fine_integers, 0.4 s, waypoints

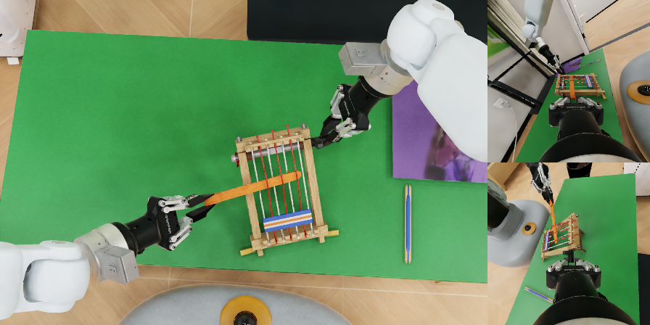R 523 -121 371, -31 35 -89, 94 28 -21, 17. L 384 75 403, 54 -68 -50, -81 -25 -53, 16. Camera 172 -2 1461, 26 2 -97, 9 -100 0
52324,-12079,37132,-16387,-21026,-1221,1749,38442,7490,40330,18563,-18477,15051,1563

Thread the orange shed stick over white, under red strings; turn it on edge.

52326,-12082,37135,-16361,-21049,-1243,0,38461,7658,40109,18549,-18424,15080,0
